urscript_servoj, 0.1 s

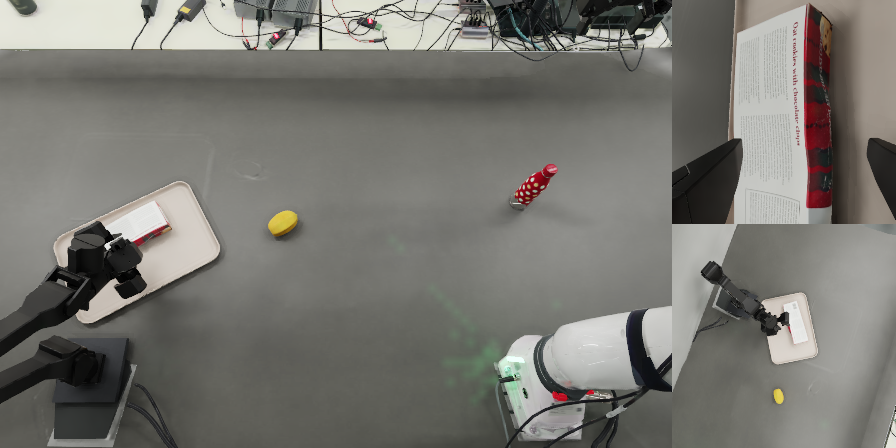R joints -21 59 20 -7 -15 50, 273 -59 90, 72 -1 -70, -63 -42 -65, 62. Camera -71 -558 1032, 40 -1 -92, -1 -100 1
servoj([-0.3730, 1.0384, 0.3537, -0.1218, -0.2558, 0.8663])
rq_move(72)

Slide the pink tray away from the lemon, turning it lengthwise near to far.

servoj([-0.5267, 1.1274, 0.4369, -0.3013, -0.2952, 0.6600])
rq_move(70)
